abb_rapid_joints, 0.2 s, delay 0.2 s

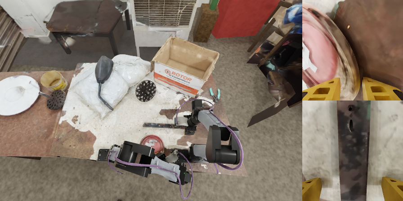R joints -3 80 33 -44 -12 -91, 181 -203 58, -1 22 -98, 100 -3 -1, 64. L joints -106 116 68 -68 -20 -52, -11 -23 62, 44 29 -85, -72 -45 -53, 20. Camera -88 16 950, 46 1 -89, 1 -100 0
T_ROB_R: MoveAbsJ [-2.8,79.7,32.7,-44.1,-12.4,-91.1], vmax, fine, tool0;
T_ROB_R: g_MoveTo 64.1;
T_ROB_L: MoveAbsJ [-105.5,115.8,68.3,-67.8,-20.3,-52.4], vmax, fine, tool0;
T_ROB_L: g_MoveTo 20.2;

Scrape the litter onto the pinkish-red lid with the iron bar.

T_ROB_R: MoveAbsJ [-2.8,79.6,32.7,-44.1,-12.5,-91.1], vmax, fine, tool0;
T_ROB_R: g_MoveTo 65.6;
T_ROB_L: g_MoveTo 20.8;
